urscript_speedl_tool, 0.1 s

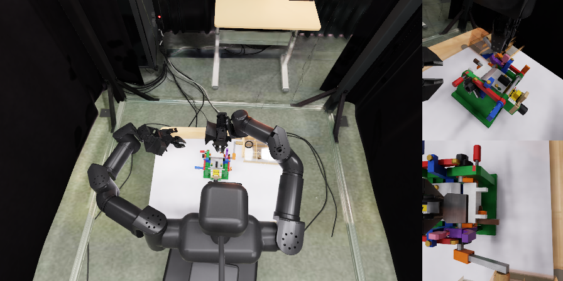R 56 1152 543, 0 98 -18, 100 -1 -6, 13. L -141 1127 565, 81 59 2, -47 67 -57, 15. Camera 1337, 1 89 46, 100 -1 0

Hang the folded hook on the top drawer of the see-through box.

speedl(in_tool([0.005, 0.079, -0.152, 0.00, 0.00, 0.00]), a=5) # right
rq_move(255) # right
speedl(in_tool([0.000, 0.000, 0.000, 0.00, 0.00, 0.00]), a=5) # left
rq_move(218) # left
